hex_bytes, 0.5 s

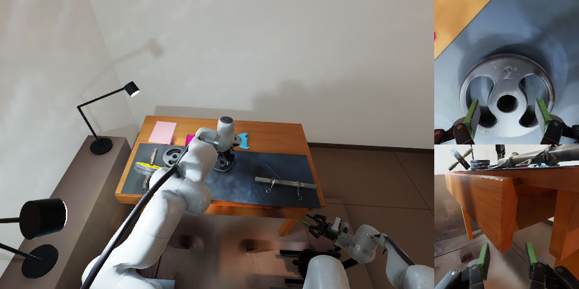R 552 1202 472, -82 3 57, 57 1 82, 52. L 68 1061 784, 1 100 2, 73 1 -69, 78. Camera 1097, 2 76 65, 100 -3 0

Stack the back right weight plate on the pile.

8037EF8BE7FA8067FD66481A7CE89E7F57EE8EC1C5
